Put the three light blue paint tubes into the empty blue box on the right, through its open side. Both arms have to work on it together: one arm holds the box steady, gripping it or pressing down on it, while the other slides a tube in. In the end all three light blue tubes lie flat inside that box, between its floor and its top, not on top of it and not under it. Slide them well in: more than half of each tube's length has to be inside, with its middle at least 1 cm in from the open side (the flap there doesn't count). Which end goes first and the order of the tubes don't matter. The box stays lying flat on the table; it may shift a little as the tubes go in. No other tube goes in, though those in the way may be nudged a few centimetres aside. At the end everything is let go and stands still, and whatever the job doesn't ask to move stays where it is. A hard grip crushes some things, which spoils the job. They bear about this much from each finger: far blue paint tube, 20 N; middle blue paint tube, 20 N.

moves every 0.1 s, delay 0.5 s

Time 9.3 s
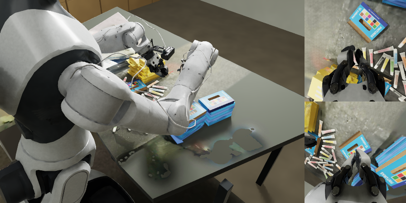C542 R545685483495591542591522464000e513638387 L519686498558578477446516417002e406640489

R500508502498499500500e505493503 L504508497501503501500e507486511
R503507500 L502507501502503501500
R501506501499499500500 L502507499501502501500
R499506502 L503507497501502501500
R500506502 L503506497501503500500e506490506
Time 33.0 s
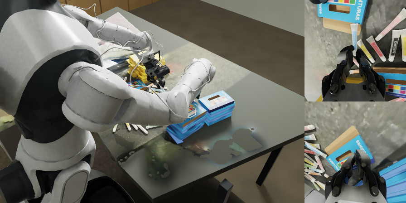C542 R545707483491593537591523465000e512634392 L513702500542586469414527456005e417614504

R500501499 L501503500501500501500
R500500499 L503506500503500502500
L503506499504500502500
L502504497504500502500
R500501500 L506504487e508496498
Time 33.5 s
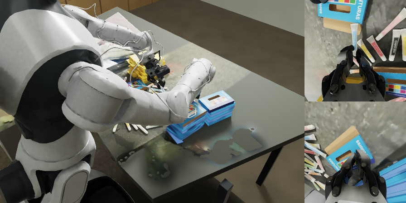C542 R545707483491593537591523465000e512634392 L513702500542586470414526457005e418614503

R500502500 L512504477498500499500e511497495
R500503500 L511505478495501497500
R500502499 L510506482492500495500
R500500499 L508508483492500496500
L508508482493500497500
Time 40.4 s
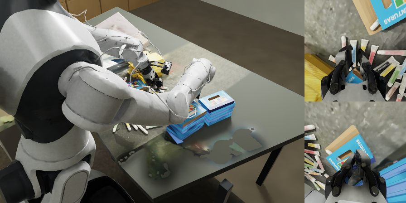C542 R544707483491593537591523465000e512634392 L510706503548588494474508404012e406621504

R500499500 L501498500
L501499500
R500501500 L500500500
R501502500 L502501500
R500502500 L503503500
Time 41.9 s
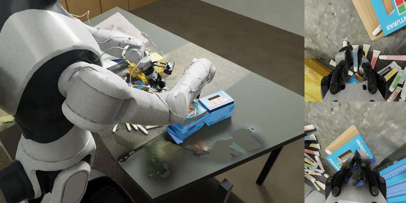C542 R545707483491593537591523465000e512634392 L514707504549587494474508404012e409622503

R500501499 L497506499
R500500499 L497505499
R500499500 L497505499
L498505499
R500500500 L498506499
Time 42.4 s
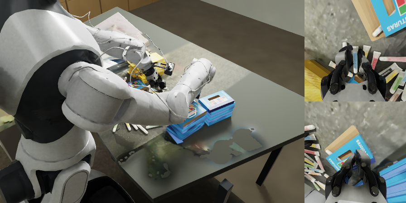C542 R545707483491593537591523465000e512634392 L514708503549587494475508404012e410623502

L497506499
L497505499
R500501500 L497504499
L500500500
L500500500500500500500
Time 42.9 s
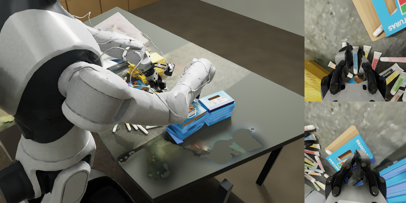C542 R545707483491593537591523465000e512634392 L514709503549587494474508404012e410623502

R500500499
R500499499
hold
R500500500
R501501500
R500502500 L496501499
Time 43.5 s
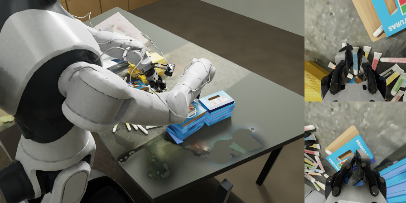C542 R545707483491593537591523465000e512634392 L514709504549587494474508404012e410623502

R500501500 L493501499500500501500
R501500500 L495501500
R501499500 L498501500500500501495
L499501499500500501495
R500499500
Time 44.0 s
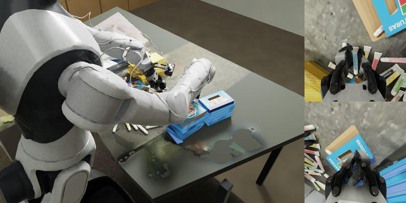C542 R545707483491593537591523465000e512634392 L514709504549587494475508404012e410623502

R500498500
R500499500
R501500500
R500501500
R500502500
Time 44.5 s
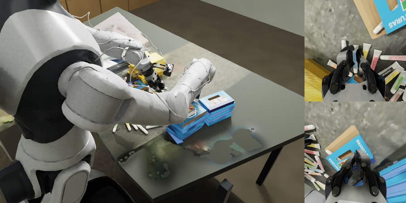C542 R545707483491593537591523465000e512634392 L513709504548587494474507404005e409623502

R500502500
hold
R500501500
R500500500 L502492499501504500500
L505484497502507500500
R500499500 L510483495503512499500
L512489493504516499500
L512494493504516500500
R500500500 L512496494504515500500
R500501500 L512497494504515499500
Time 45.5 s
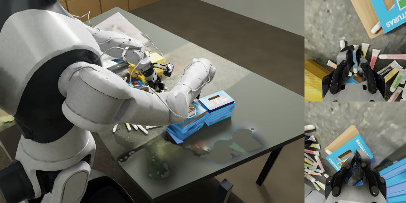C542 R545707483491593537591523465000e512634392 L513707502547588492470508405005e411622502

R500502500 L512498493504516499500
R500503500 L512499493504516499500
R500502500 L511499494504514498500
R500501500 L507499498503508499500
R500500499 L505500498502507499500
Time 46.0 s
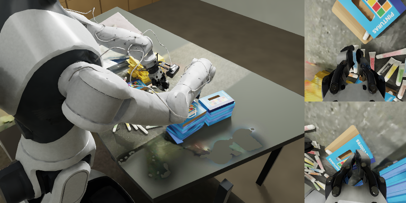C542 R545707483491593537591523465000e512634392 L519704497544588485443514419005e417618502

R500500499 L506500497502508499500
L506501497502508499500
R500501500 L506500497501507499500
R500502500 L505500498501507500500
R500502500 L506500498502508499500
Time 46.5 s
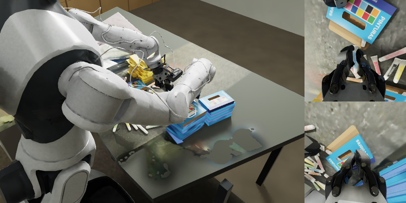C542 R545707483491593537591523465000e512634392 L523704494542588480427520434005e424616499

L505500499502505499500
R500501500
R500500500
R500500500
R500499500
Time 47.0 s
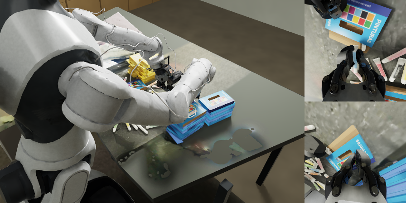C542 R545707483491593537591523465000e512634392 L526704492541588476419523446005e429615496

L500505499498500499500
L501510498496500498500
R500501500 L500512497496500498500
R500502500 L501511495497500498500
R500503500 L503507494
R499503500 L503505492
R500502500 L502502494
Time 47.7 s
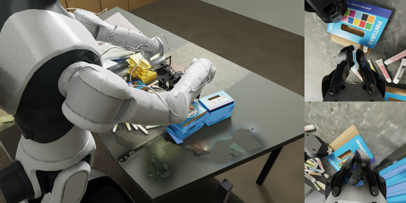C542 R545707483491593537591523465000e512634392 L527706491542587473419523447005e431616494

R500501499 L500502497
R500500499 L500501499499499500508
L500501499499499500508
L500501499500500500505
R499502500
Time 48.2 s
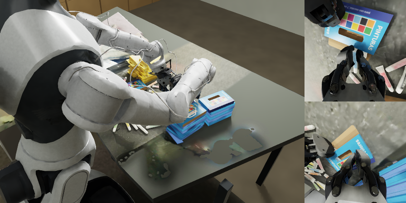C542 R545707483491593537591523465000e512634392 L528708489543585472419523446005e432618492

R499503500
R499503500
R500502499 L496500505
R500501499 L492500510
R499500500 L489500516
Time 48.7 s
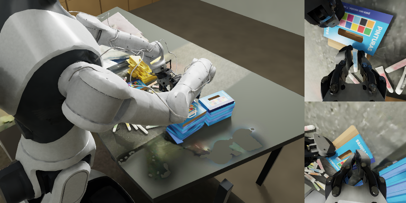C542 R545707483491593537591523465000e512634392 L528708489544585472419523446012e432618492

R499499500 L490500515
L491500513e498492506
R500501500 L493499511e499492506
R500502500 L495499510
R500502500 L497499507
L496499507
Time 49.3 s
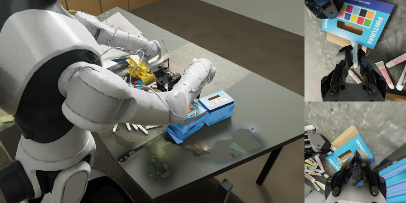C542 R545707483491593537591523465000e512634392 L524709494544585471419523445012e430617494

L495500510
R500500500 L495500509
L496500508
R500499500 L497499506
L498499504
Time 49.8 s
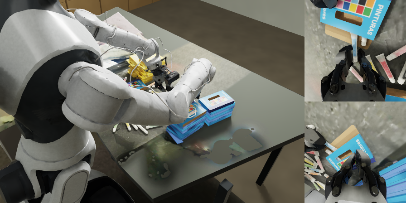C542 R545707483491593537591523465000e512634392 L522709497544585471419523446012e429616496

R500500500 L499499503
R500501500
R500502500
R500503500
R500503500
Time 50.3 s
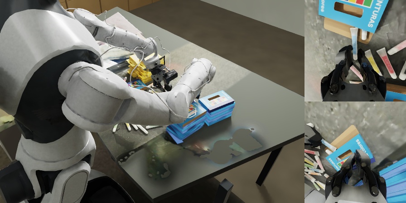C542 R545707483491593537591523465000e512634392 L521709499544585471419523446012e428615496

R500502500
R500500500
R500499499
R500499500 L500500500500500500495
R500500500 L500501500500500500495
R500501500
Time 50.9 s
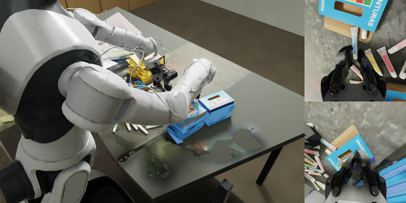C542 R545707483491593537591523465000e512634392 L521709499544585471419523446012e428615496

R500502500
R500503500
R500502500
R500501500
R500500500
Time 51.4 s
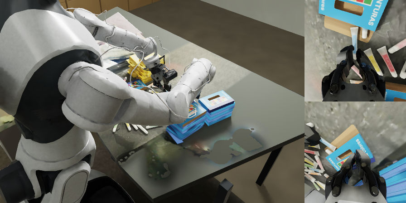C542 R545707483491593537591523465000e512634392 L520709500544585472419523446005e428615496

R500499500
L501499499
R499500500 L502497499
R499501500 L505497494
R500502500 L508497489
R500503500 L512498483
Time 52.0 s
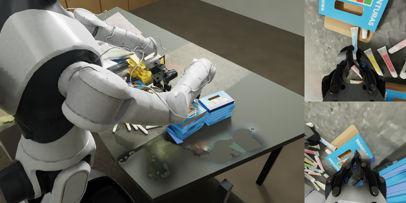C542 R545707483491593537591523465000e512634392 L521709500544585472419523446005e429615496

R500502500 L514499481
R500501500 L513500481
R500500500 L511500484
R500499500 L508499490
L505499494
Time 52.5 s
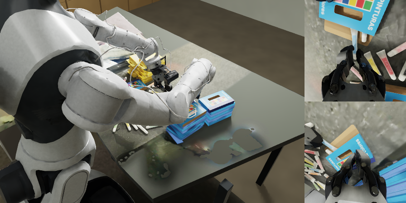C542 R545707483491593537591523465000e512634392 L523708496543586472419523446005e430615495

L502500498
R500501500
R500502500 L501499500499499500509
R499502500 L501499500499499500509
R500502500 L501499500499500500506
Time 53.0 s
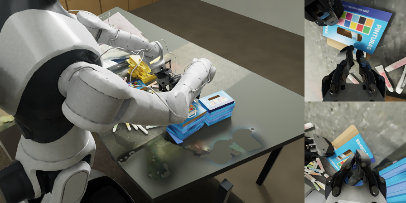C542 R545707483491593537591523465000e512634392 L527709489543586472419523447005e433616492

R500502500
R500502500
R500501500
R500500500 L497500504
R500499500 L494500508
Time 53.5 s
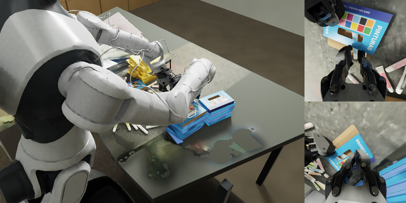C542 R545707483491593537591523465000e512634392 L528708489543585471419523446014e433616492

L493500510e496493508
R499500500 L494500508e497493507
R500501500 L495499508
R500502500 L496498508
R500503500 L497498506
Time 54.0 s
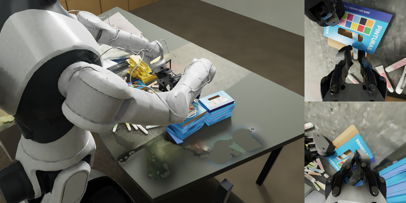C542 R545707483491593537591523465000e512634392 L526708491544585470419522445014e433616492

R500502500 L497499506
R500501500 L497499506
R500500499 L498499504
R500499499 L500499503
R500500500 L501499502
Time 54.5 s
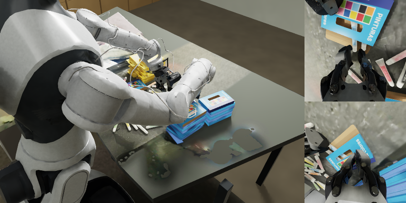C542 R545707483491593537591523465000e512634392 L524708494543585471419522446014e432615494

R500502500
R500502500
hold
hold
R500501500
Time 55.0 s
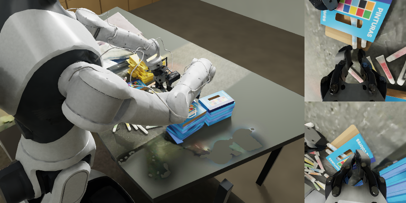C542 R545707483491593537591523465000e512634392 L523709495543585471419522446014e431614495

R500500500
hold
L499500499500500500486
L499501499501500499486
hold
L500500498
L501500496
L503500495
L505500492
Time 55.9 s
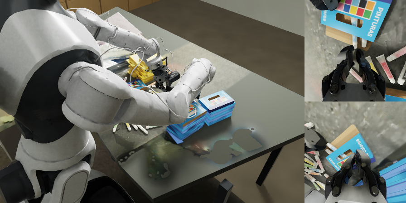C542 R545707483491593537591523465000e512634392 L523708495544585471419523446000e431614495

L507500490
L507500489
L507501489
L504501493
R500501500 L503501495
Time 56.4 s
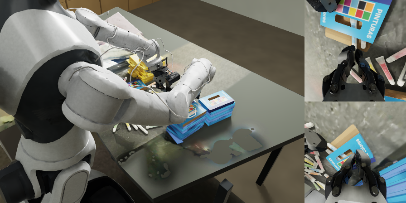C542 R545707483491593537591523465000e512634392 L525708493544585472419524446000e431614495

L501501498e504497498
L500501498e504497499
L498496503
R500502500 L498491503
L497486505500500500514
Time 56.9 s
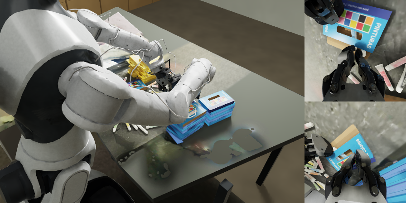C542 R545707483491593537591523465000e512634392 L527708490544585472419524447000e433614493

L497482504499500500512
R500501500 L500487502499500500509
R500500500 L501495500
R500499500
hold
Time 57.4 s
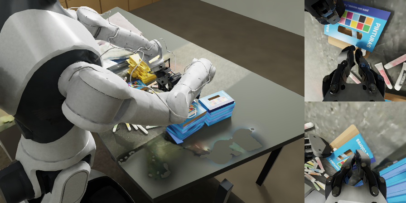C542 R545707483491593537591523465000e512634392 L526706491543585472419523446003e432612495

R500500500
R500501500
R500502500 L491498494501496500500
R500503500 L481498488501493500500
R500503500 L473497481500492500500
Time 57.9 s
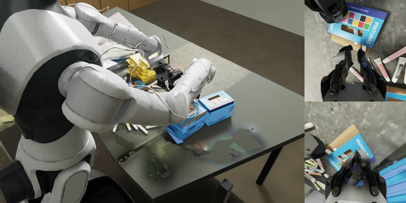C542 R545707483491593537591523465000e512634392 L526703491543585471419523446012e429610498

R500502500 L470497479500491500500
R500501499 L471498478499492500500
R500500499 L470499478499492500500
L469500479500490500500
L470501479500491501500e472509505
R500502500 L472502479499493501500e475511503
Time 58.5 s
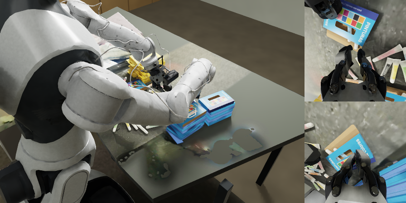C542 R545707483491593537591523465000e512634392 L517702487547586480427525436012e419609505

R500503500 L476502482499493500500
R500502499 L478502485500494500500
R500501499 L482502488500495500500
R500500500 L486503491500496501500
L488503493500497501500
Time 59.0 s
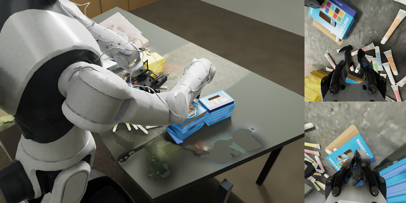C542 R545707483491593537591523465000e512634392 L503701478550586488439525425012e406610510

L490502493
R500501500 L490503494500498501500
L491503495
L491503495500498500500
L491503496500497500500
